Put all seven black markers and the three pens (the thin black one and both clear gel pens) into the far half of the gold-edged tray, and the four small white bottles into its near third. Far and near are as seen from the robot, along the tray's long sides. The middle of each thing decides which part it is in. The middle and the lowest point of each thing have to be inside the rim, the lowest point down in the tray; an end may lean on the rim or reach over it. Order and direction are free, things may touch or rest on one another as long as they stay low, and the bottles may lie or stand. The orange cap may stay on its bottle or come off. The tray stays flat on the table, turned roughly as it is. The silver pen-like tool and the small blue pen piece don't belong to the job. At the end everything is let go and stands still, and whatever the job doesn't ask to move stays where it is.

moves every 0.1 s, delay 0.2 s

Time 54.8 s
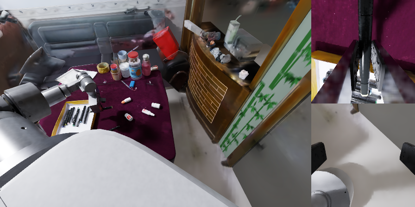C549 R630708254524590536582502442093e578658158 L402695411496598520539520410013e362626333 E534549

L449488528506457494500e550529502
L456502505501457492490e554526504
L470516485496458490490e557522505
L487527471492463489504e556517506
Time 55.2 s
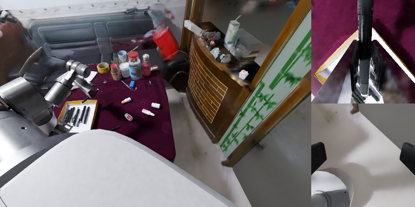C549 R630708254524590536582502442093e578658158 L379689425488596524587522456013e381638333 E534549

L503531465490469489500e552511506
L514530465490475490490e545507505
L517523472492483492490e534504504
L513513483495491495504e520501503
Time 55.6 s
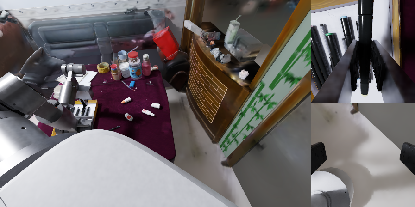C549 R630708254524590536582502442093e578658158 L377701410495600506600505501013e401644335 E534549

L506504494498497498500e507500502
L502501499499500499490
hold
L500500501500500500504
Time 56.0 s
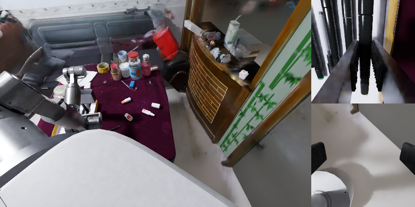C549 R630708254524590536582502442093e578658158 L381705406500600500600500509013e408644336 E534549

hold
L500500500500500500490
L500506499
L500512499500500500504
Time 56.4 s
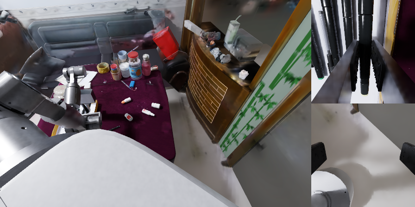C549 R630708254524590536582502442093e578658158 L381705406500600500600500509013e408644336 E534549

L500514499
L501514499500500500490
L501514499
L501509499500500500504
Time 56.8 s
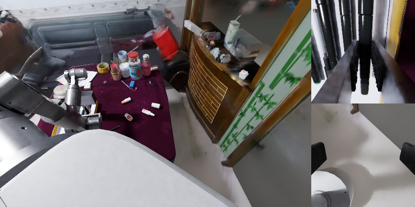C549 R630708254524590536582502442093e578658158 L381710406500600500600500509013e408645335 E534549

L500509500
L500512501500500500490
L500508500
L500504500500500500504
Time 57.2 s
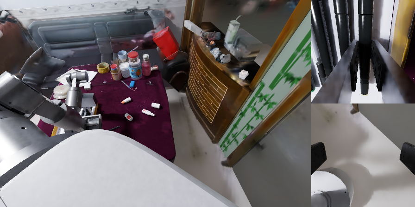C549 R630708254524590536582502442093e578658158 L381714405500600500600500509013e408646334 E534549

L500504500
L500502500500500500514
L500500500500500500509
L500494500
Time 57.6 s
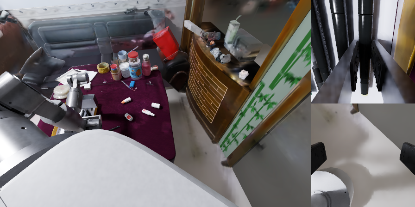C549 R630708254524590536582502442093e578658158 L381716405500600500600500509022e408646334 E534549

L501488500
L500487500
L500487500
L500486500
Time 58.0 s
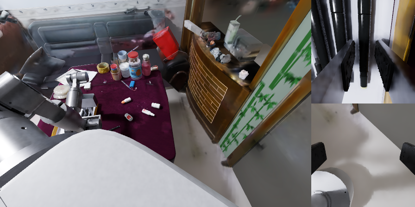C549 R630708254524590536582502442093e578658158 L381713405500600500600500508023e408646334 E534549

L500486501
L500487501
L500492500
L500492500500500500509
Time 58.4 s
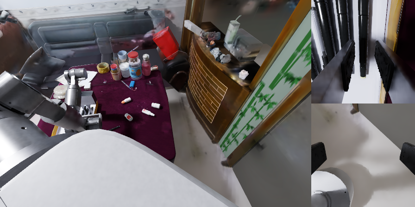C549 R630708254524590536582502442093e578658158 L381706405500600500600500509023e408645335 E534549

L500489500500500500509
L500493500
hold
hold
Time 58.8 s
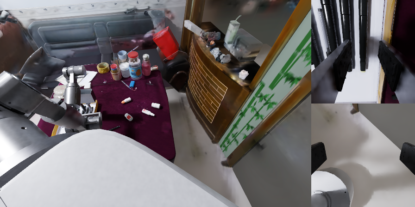C549 R630708254524590536582502442093e578658158 L381703405500600500600500509032e408644336 E534549

hold
L502500499500503501500e499502497
L508499496501513503500e496507488
L519499490501525505500e492512477
L533501481501534505500e489515468
